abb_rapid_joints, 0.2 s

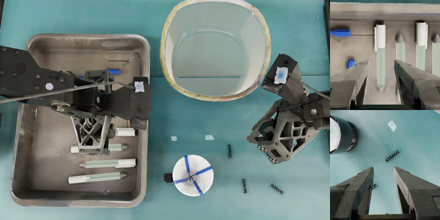R joints 3 -27 56 -1 29 41, -17 -179 124, -3 51 -86, 78 -52 -34, 23. L joints 0 -1 30 0 48 1, 4 103 108, 0 -22 -98, -100 1 0, 26. Camera -157 -4 812, 26 0 -97, 1 -100 0
T_ROB_R: MoveAbsJ [3.1,-26.8,56.4,-0.6,29.4,41.4], vmax, fine, tool0;
T_ROB_R: g_MoveTo 22.7;
T_ROB_L: MoveAbsJ [0.4,-0.5,29.6,0.2,48.5,1.3], vmax, fine, tool0;
T_ROB_L: g_MoveTo 26.5;

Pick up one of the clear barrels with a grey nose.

T_ROB_R: MoveAbsJ [4.8,-22.8,53.3,-0.6,36.9,47.2], vmax, fine, tool0;
T_ROB_R: g_MoveTo 21.9;
T_ROB_L: MoveAbsJ [0.9,7.3,23.0,0.4,56.7,1.2], vmax, fine, tool0;
T_ROB_L: g_MoveTo 25.3;
